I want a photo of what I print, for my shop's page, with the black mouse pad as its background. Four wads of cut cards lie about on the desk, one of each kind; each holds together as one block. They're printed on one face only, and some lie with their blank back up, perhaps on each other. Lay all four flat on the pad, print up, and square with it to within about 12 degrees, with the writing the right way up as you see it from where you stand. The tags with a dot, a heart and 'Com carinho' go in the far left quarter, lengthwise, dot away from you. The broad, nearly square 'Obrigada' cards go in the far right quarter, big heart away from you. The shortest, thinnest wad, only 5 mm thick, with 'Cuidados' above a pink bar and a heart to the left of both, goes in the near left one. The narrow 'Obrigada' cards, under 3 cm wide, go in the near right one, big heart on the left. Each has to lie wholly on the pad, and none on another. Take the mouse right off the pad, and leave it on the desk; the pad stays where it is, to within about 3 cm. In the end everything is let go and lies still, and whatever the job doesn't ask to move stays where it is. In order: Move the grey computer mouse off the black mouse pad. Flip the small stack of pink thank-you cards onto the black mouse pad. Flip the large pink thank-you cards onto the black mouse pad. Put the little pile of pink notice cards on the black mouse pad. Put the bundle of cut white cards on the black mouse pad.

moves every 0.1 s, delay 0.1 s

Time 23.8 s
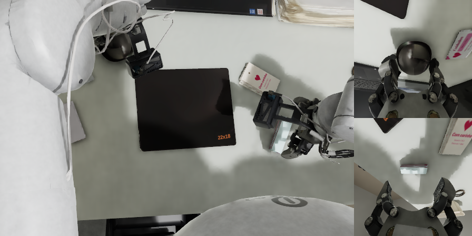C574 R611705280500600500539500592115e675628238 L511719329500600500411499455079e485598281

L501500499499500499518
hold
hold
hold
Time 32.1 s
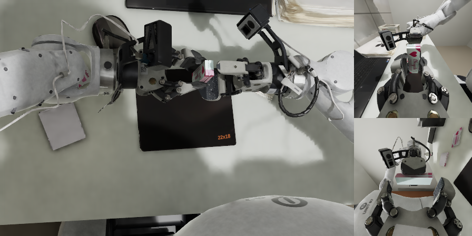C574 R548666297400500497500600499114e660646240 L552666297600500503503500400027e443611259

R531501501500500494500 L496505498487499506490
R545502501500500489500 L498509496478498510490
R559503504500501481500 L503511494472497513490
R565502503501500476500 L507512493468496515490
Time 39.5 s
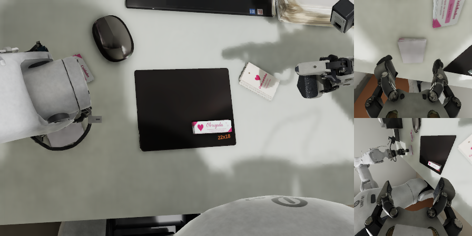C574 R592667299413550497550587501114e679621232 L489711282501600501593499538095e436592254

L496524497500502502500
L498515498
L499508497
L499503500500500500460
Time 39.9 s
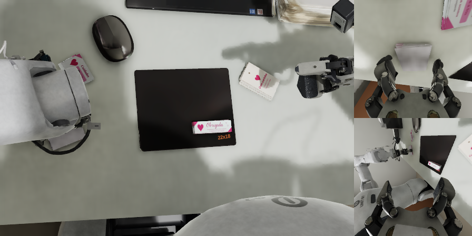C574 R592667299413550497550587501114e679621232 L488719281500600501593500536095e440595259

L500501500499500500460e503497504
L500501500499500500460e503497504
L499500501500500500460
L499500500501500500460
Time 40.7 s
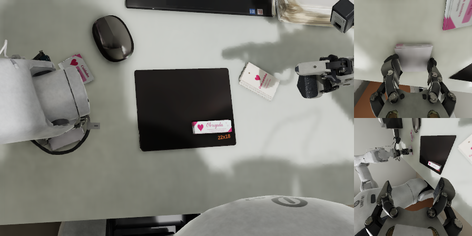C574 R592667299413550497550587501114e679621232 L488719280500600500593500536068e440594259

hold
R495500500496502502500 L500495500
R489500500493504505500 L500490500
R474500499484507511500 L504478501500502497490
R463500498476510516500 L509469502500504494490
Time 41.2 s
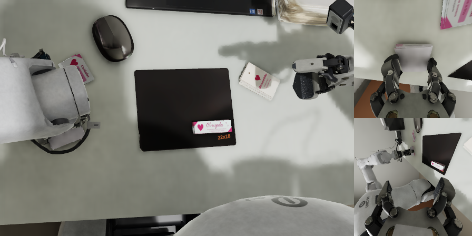C574 R588667299411545497545589491114e678624233 L488716280501600500594499535068e439592258

R456501497472509519500 L521467507503510486490
R454501497469508520500 L531468509504515479490
R455501498470506519500 L535469510505517475490
R458501497472504518500 L538471512507518472490
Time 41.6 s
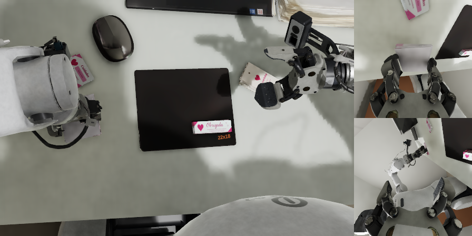C574 R570666298402518496518584449114e671636235 L499703283526597501595474517068e435585253

R470501498480502513500 L537473511509517472490
R481501498488500508500e482519499 L537473512511516473490
R492500501495500503500e490511498 L539473511513515472490
R498499501 L539474511515514472490e498521500
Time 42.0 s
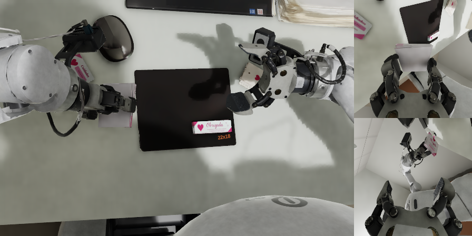C574 R559666297400502496504570429114e663645236 L517690287564576503576436486068e432586249

L538476511516512473490e501525503
L539475511517510472490
L540475510518509472490
L540476509519508472490
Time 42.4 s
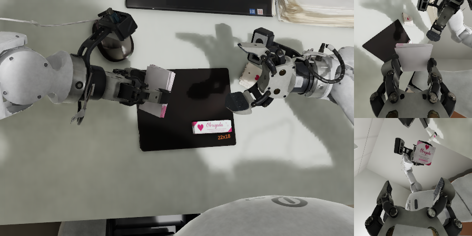C574 R559666298400501496504570429114e662646236 L532679292588547505544420459068e433594251

L538478509518505474490
L534480508516502477490e515542505
L524486506511501484490e510534500
L515492505506500489490
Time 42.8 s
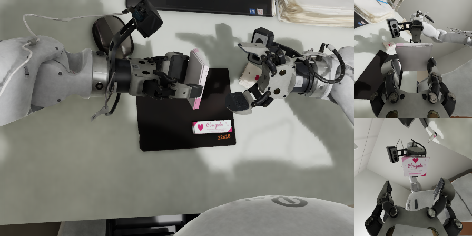C574 R559666298400501496504570429114e662646236 L549667295600507504507427432068e440609256

L507497503503499495490
L502500501
hold
hold
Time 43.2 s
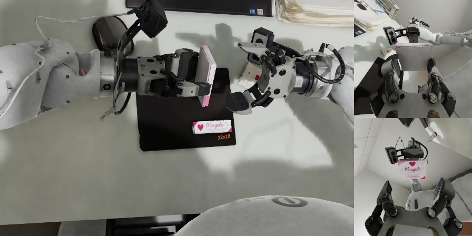C574 R559666298400501496504570429114e662646236 L552666296600500504503429429068e442614256

hold
R495500500
R491500499
R483499499
R476498499
R476497498
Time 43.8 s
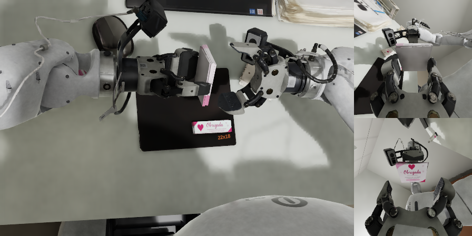C574 R556666298400501496503570428114e660648236 L552666297600500505503429429068e442614256

R479497498
R487498499
R494498500
R498499501500500500460
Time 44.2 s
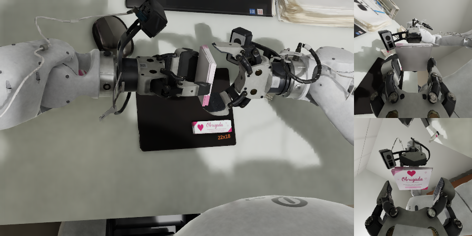C574 R548665297400501496503570428114e656650237 L552666297600500505503429429068e442614256

R499500501500500500460
R500500501501500500460
R499500500501500500460
R499500500500500500460
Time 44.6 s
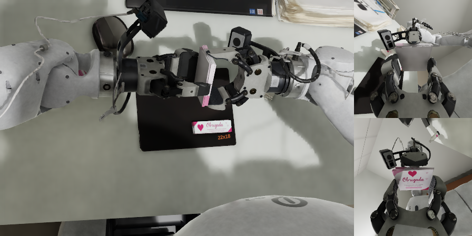C574 R547665297400501496503570428084e656651238 L552666296600500505503430429068e442614256

R500500500500500500460
hold
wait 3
L500499500500500500528
L500499500500500500528
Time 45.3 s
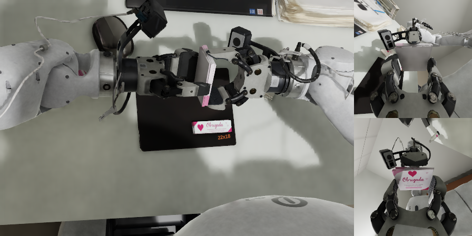C574 R547665297400501496503570428084e656651238 L552666297600500505503429429070e442614256

L500500499500501500523
L499501500500501500506
L500502500
hold
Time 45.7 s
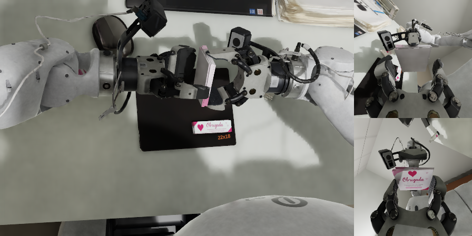C574 R547665297400501496503570428084e656650238 L552665297600499504502429429095e442614256

hold
R503502501501500498490 L495501499
R507504501503500496490 L489501499500500501500
R512512503508500487490 L477506502506499506471
R514518504512499479490 L471509503511500510471
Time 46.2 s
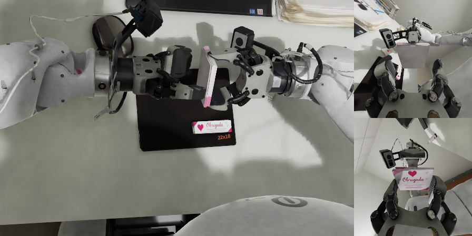C574 R549667297400507496508572431084e658649238 L549666296600502504504431428090e440612255

R514523505515496473490 L469513508518502516482
R512527505517494469490 L471516509524504522500
R511527507518492468490 L472516511526506523500
R510526506517490469490 L473516511526509523500e489489489
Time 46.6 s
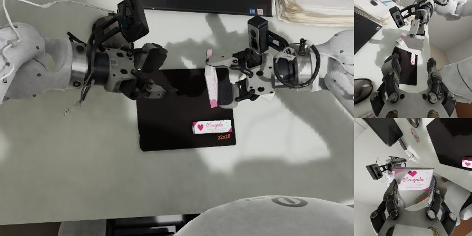C574 R555679299412548496543575449084e662642243 L536674298596528503515457411067e435607250

R510526507515488469490 L473517511525511524500e493491492
R509526506514487468490 L474516511524513523500
R508526506512485468490 L474516510523516523500
R508526505510483468490 L473517510521517524500
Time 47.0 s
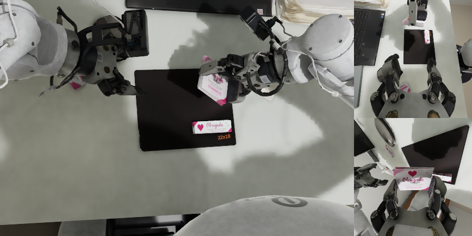C574 R561692301445584498581553475083e658634257 L524684301580560502505497400067e432602248

R510527508508483468490 L473518509519519524500
R518530512508482465490e447419566 L475518508517522524500
R520534514507485469490e443447546 L475519508514524524500
R517536514505488477490e449478526 L474519508512525524500
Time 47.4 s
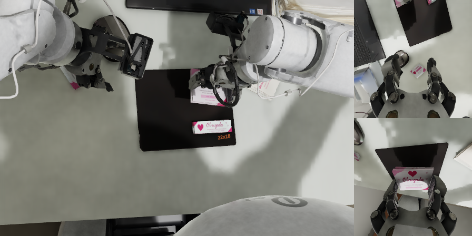C574 R563704302484599498599516499083e643615278 L511693305553585502471520406067e434598252

R508533506502494488490 L473519509510525524500
R503529502501498496490 L473519508508526524500
R501519499 L476518507505525522500
R501511498 L477517506502524521500e530483528
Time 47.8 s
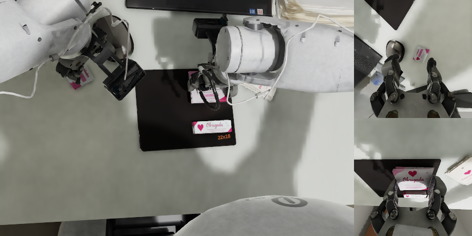C574 R567716305500600501600500508083e631612283 L499701308520598501432514429067e441596260

R500504500e492491504 L483512505501517515500e527482523
R501502500e491487505 L486507505501510510500
R502499504 L492503503500504505500
L497501500e505495504
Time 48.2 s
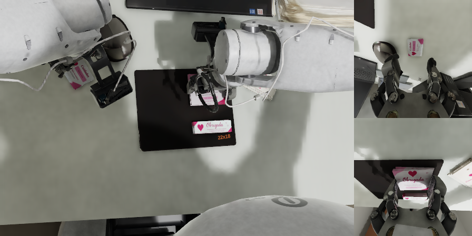C574 R567718304500600500600500507083e629611284 L493706310501600500416501445067e449591267

hold
L498500501
hold
hold
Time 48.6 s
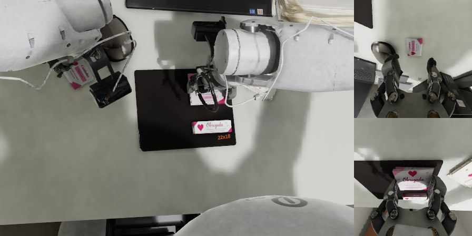C574 R567718305500600501600500508083e628610284 L493706310500600500416500446067e450590268

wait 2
R500500500500500500514
R500500500500500500514
R500500500500500500512
hold
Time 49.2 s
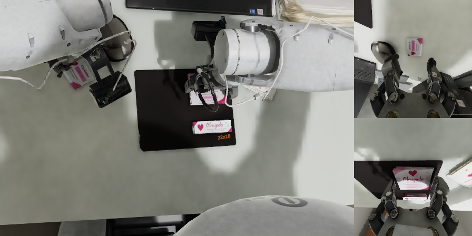C574 R567718305500600501600500508095e628610284 L493706310500600500416500446067e450590268

hold
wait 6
R500495500 L500506499
R500490500 L500511499
R503480500500498500477 L499523497
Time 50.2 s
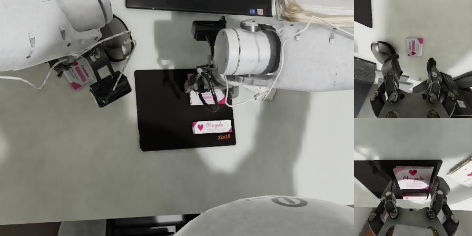C574 R567718305500600501600500508096e628610284 L493706311500600500416500446067e451590268

R505472501500496500477e503468503 L498531498499501500500e516510510
R516474504500487500487e503459502 L498528496e517507510
R526480508501478499500 L496520498
R537489508501471498500 L498512499
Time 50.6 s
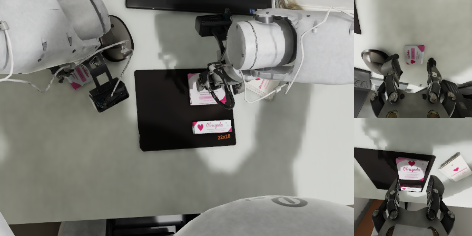C574 R570708305499600500597501522074e630598285 L493717310501600499416500446067e455594272

R541495508501467499500 L499507498
R545497508500466498500 L500504499
R545497507500466498500 L500503499e507495504
R541497507501469499500e521490491 L500502500500501500460e508494505
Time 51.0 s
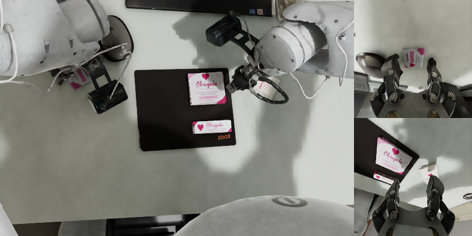C574 R586706308499600500574501567074e635587283 L493719309501600499416500446067e457595272

R537498506500473499500e522495491 L498499502501501501460
R525499503500482500500 L498499501501500501460
R516499503500489499500 L500500499500500500460
R507499501500495500500 L500501499500500500460
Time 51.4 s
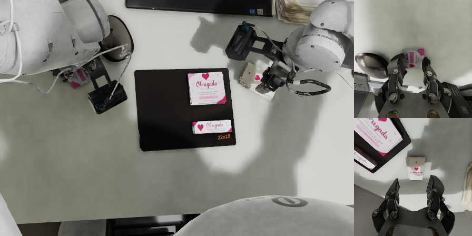C574 R598705311499600500546500589074e641584280 L492719310500600499416500446041e458594273

R503499501 L500501500500500500460
Le504497502
hold
hold
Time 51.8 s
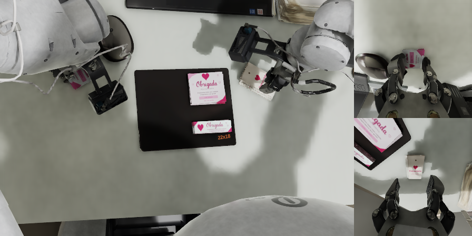C574 R599705311499600500544500590074e642583280 L492720309500600499416500446041e459594273

hold
hold
L500494500
L500488500
L502476499500499500490
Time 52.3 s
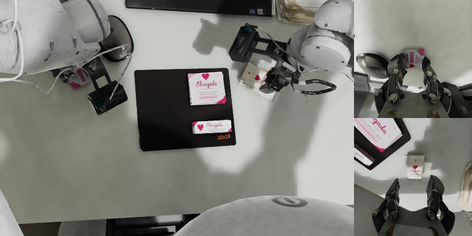C574 R599705311499600500544500590074e642583280 L492718309500600499415499447041e458592273

L504468498500497500490
L520471491501489499490
L532478483501481499490e500489499
L547489470500474499490e509499505
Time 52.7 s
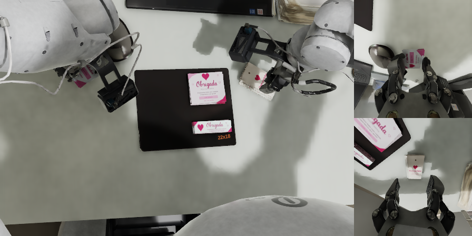C574 R599705311499600500544500590074e642583280 L497708306500600499424499435041e456587272

L553496466500469500490
L559502459499467499490
L559502458499467500490
L557503460499468500490
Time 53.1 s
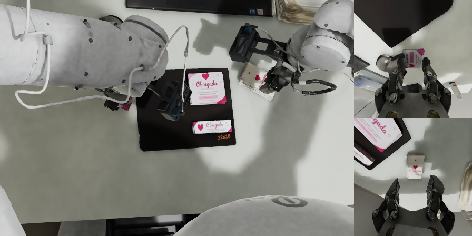C574 R599705311499600500544500590074e642583280 L518706293500600500463500407041e462590275

L556504462500469499490e524535507
L544513468499477499490e520539503
L535521473498483498490
L517525487499490500490
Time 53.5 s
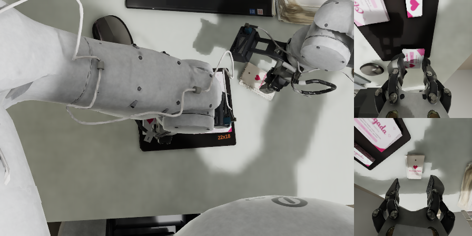C574 R599705311499600500544500590074e642583280 L538710280500600500503500400041e472602278

L507525493
L501517499
L500509499
L500503500
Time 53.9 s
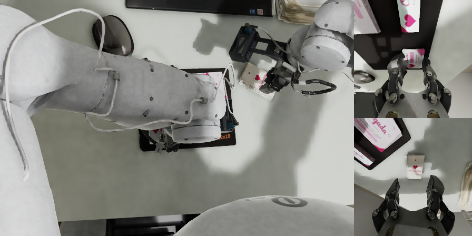C574 R599705311499600500544500590074e642583280 L541718278500600500508500400041e476609278

hold
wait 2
L500501499500500500514
L501501499500500500514
L501500500500500500512
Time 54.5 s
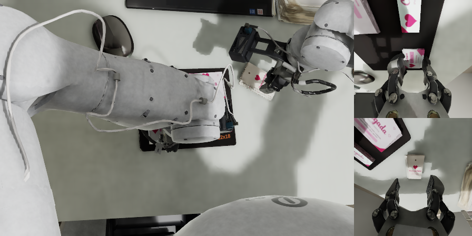C574 R599705311499600500544500590074e642583280 L541718278500600500508500400047e476609278

hold
hold
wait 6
R500505500 L500494500
R500509500 L500489500
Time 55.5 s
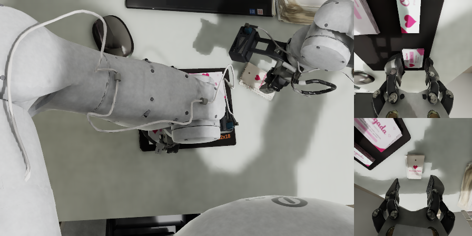C574 R599705311499600501544500590074e642584280 L541718278500600499508499400054e476608278

R500519499500502499500 L495478500
R501527499500503499500 L489469500
R501527497 L473467501
R501523497499502500500 L459470500
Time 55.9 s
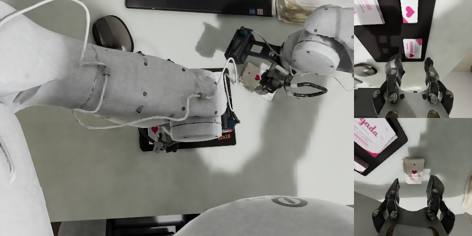C574 R600712311500600501546499589074e640588281 L537709278500600499508499400054e470603277

R500515498 L444475499e441482475
R499508498e502509500 L438478498e437485465
R499503499500500500460 L438479496
R499502499500500500460 L438478497
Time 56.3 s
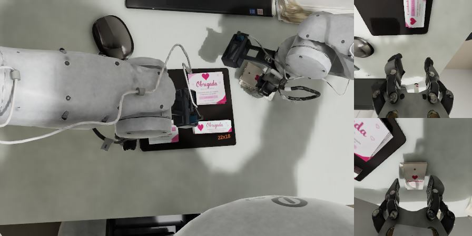C574 R600717311500600501548499588067e639592282 L515699277500600499508499400054e448595266

R499501499500500500460 L441480498
R499501499500500500460 L446481498e458494444
R499501499499500500460 L463487498e472500457
R499501499499500500460 L478492499
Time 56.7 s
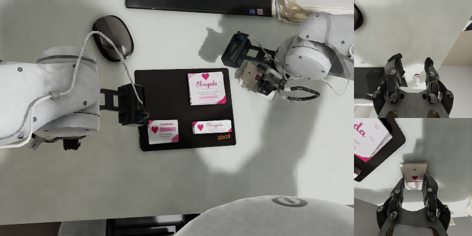C574 R600717311500600501548499588047e639593282 L492691276500600499508499400054e431589247

L490496499
L496499500
hold
hold
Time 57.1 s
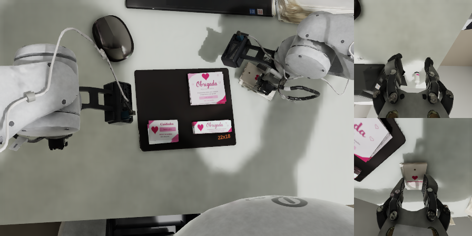C574 R600717311500600501548499588047e639593282 L488689276500600500509500400054e428589241

R499495499
R499489499
R496477501500502500490
R493468502501504500490
R476472500501511501490
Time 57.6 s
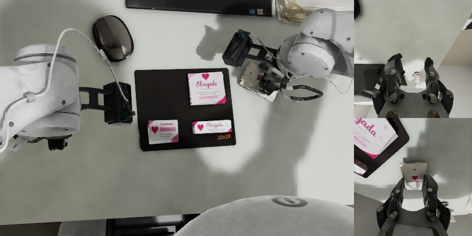C574 R599712310501600500550500587047e640590282 L488689276500600500508500400054e428589241

R462480497501518501490
R445491493500523501490e482517509
R436499490500528500490e475529511
R430502487499529501490
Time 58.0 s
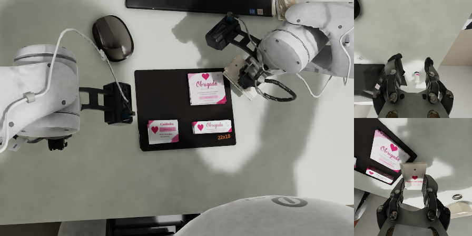C574 R582705309501600502574498567047e635591283 L488689276500600500508500400054e428589241

R430502487499528502490
R432503489500529502490
R433504488499529502490
R445511489499522502490
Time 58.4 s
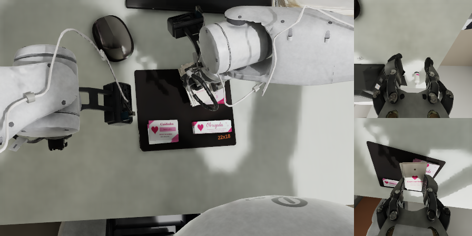C574 R555706304502600502596498528047e620603286 L488689276500600500508500400054e428589241

R457519492499517501490
R481522501501509499490
R494522504501503499490
R500516500e488500499
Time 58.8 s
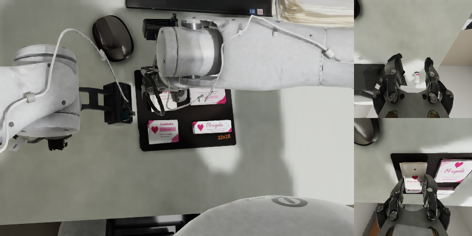C574 R540713301500600501600500508047e606608286 L488689276500600500508500400054e428589241

R499508499e488492500
R501501505
R501499505
R500499502
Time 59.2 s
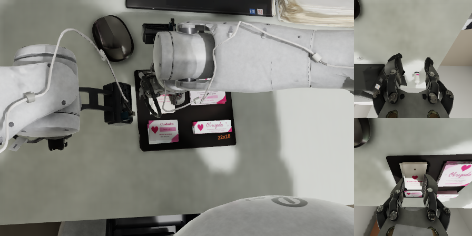C574 R540717300501600500600499507047e602608285 L488689276500600500508500400054e428589241

R500499502
R500499502
hold
hold
hold
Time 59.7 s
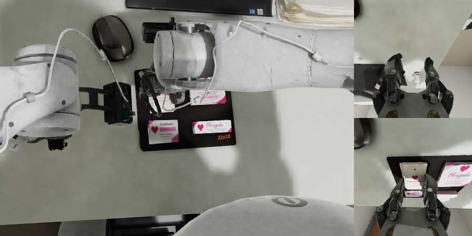C574 R540717301501600501600499507047e602608285 L488689276500600500508500400054e428589241

hold
R500500500500500500514
R500500500500500500514
R500500500500500500512
hold
